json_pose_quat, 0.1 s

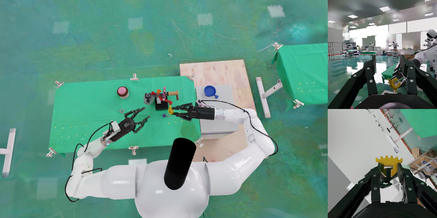R 361 -41 405, 15 98 -12, -63 1 -77, 33. L 321 114 519, 45 -83 33, -88 -48 -1, 49. Camera 55 30 1415, 30 -1 -95, -3 -100 0
{"right": {"position": [0.361, -0.041, 0.405], "rotation": [0.642, -0.684, 0.300, 0.172], "gripper": 0.033}, "left": {"position": [0.321, 0.114, 0.519], "rotation": [0.412, 0.495, -0.300, 0.704], "gripper": 0.049}}

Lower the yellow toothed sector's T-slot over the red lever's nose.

{"right": {"position": [0.360, -0.023, 0.425], "rotation": [0.651, -0.671, 0.293, 0.199], "gripper": 0.000}, "left": {"rotation": [0.413, 0.495, -0.299, 0.703], "gripper": 0.050}}
